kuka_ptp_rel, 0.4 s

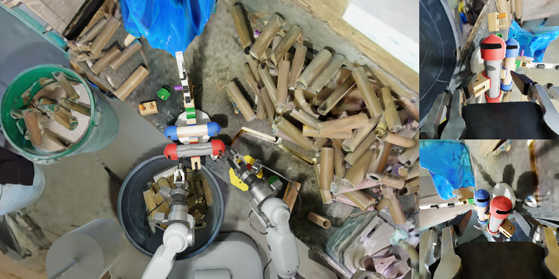R joints -59 75 23 109 122 -13 50, 557 -72 179, 70 55 -47, -50 -10 -86, 92. L joints 66 -76 -3 -118 -96 -32 -47, 517 102 156, 86 -7 -51, 51 8 85, 73. Camera 518 -3 1321, 8 0 -100, -2 -100 0

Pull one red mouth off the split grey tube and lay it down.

R: PTP_REL {A1 -2.24, A2 1.64, A3 2.26, A4 -1.15, A5 -0.01, A6 -4.42, A7 -1.79}
R: GRIP(92.1)
L: GRIP(73.5)
